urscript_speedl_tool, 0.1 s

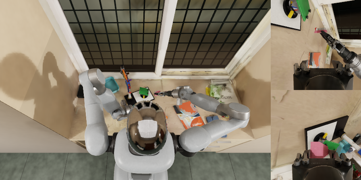R 172 1184 654, -65 66 38, -76 -52 -40, 54. L 100 1137 520, 82 42 38, 36 -91 21, 70. Camera 1309, -2 86 50, 100 2 0

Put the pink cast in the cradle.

speedl(in_tool([0.047, 0.025, -0.017, -0.18, 0.06, -0.75]), a=5) # right
rq_move(225) # right
speedl(in_tool([0.000, -0.005, 0.134, 0.01, -0.01, -0.04]), a=5) # left
rq_move(78) # left
